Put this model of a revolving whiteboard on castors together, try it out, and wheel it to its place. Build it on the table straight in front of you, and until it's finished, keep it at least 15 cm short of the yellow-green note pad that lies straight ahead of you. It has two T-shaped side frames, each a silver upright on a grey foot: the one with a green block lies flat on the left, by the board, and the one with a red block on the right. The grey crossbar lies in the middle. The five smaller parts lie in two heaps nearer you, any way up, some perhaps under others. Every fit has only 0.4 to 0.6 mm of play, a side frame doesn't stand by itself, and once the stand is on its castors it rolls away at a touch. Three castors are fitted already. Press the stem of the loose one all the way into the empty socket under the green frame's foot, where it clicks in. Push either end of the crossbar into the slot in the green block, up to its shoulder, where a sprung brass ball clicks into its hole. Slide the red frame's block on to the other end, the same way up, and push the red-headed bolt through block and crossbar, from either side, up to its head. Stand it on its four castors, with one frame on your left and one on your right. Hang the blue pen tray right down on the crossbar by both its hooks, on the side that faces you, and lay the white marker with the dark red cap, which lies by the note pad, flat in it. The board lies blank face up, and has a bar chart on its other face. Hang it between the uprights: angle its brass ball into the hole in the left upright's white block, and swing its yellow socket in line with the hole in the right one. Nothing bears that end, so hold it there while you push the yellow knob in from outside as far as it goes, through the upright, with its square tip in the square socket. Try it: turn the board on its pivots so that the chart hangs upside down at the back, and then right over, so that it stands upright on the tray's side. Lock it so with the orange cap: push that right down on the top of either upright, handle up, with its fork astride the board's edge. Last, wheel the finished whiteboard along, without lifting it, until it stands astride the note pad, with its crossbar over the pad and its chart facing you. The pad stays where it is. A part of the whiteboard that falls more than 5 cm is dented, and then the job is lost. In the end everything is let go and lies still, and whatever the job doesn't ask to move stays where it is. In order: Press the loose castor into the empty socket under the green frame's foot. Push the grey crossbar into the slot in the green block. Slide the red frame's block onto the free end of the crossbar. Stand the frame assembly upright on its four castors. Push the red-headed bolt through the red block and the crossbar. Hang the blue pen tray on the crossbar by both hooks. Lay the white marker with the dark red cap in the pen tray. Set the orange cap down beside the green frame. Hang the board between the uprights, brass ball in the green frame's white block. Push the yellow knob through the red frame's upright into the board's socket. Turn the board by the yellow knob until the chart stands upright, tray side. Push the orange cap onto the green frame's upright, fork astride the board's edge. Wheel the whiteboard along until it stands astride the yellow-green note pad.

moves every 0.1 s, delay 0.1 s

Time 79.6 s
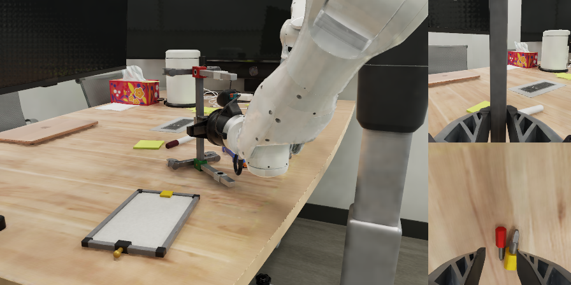C516 R549556516482598510447499415026e588435555 L491542452450501587587500550011e542483345

R502501500
R502501500
R502501501
hold
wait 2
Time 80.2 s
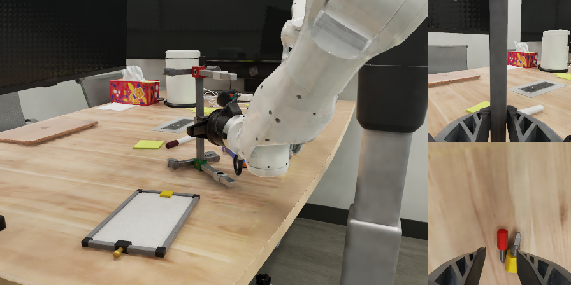C516 R550557516483598510447499415026e587436555 L491542452450501587587500550011e542483345

hold
R499506500
R498511501
R496520502501500499500
R495527503
R497525501
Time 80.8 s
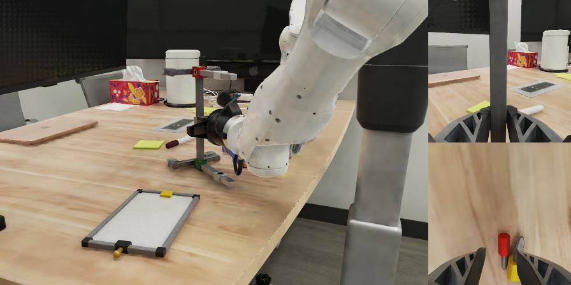C516 R548564517483598510447500415026e583440555 L491542452450501587587500550011e542483345

R499520501501499499500
R498515500
R497512500
R498507500
